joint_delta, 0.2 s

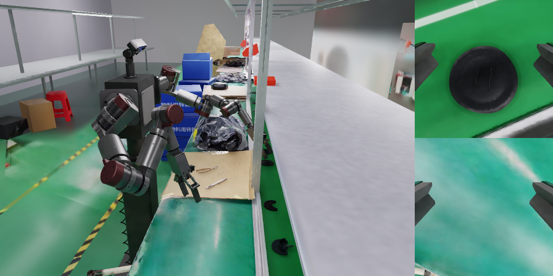R joints 136 -27 -86 -122 83 130 11, 323 -473 126, 32 0 -95, 61 -76 21, 82. L joints 20 80 -21 -52 -43 56 -39, 672 165 50, 56 -23 -79, -38 -93 0, 82. Camera 489 -1495 754, -10 93 -34, 99 11 0

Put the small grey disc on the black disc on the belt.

L495489493470506521486501
